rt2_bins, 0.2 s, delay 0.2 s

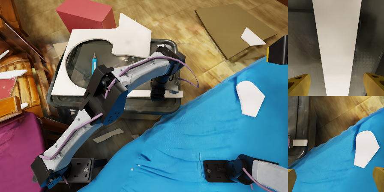R 278 -351 814, 47 2 -88, 2 -100 -2, 94. L 341 -42 484, 0 11 -99, -100 0 0, 66. Camera 56 13 1059, 41 0 -91, 1 -100 0

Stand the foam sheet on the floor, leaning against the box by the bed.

0 128 128 128 128 128 128 0 128 128 122 129 129 128 78
